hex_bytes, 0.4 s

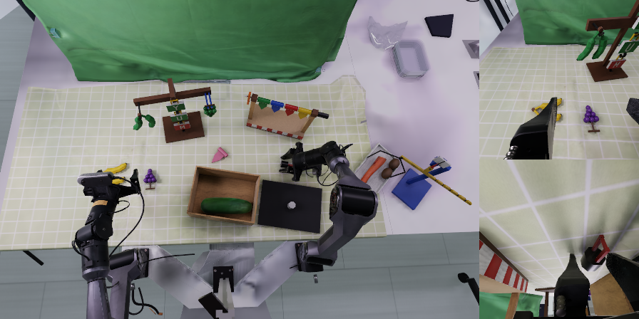R 229 1029 312, -54 84 7, -15 -1 -99, 46. L -319 853 220, -3 57 82, 100 0 4, 97. Camera 1045, 5 95 30, 100 -6 0

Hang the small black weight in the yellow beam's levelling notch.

8008008007FD800811D86800800800800800800001
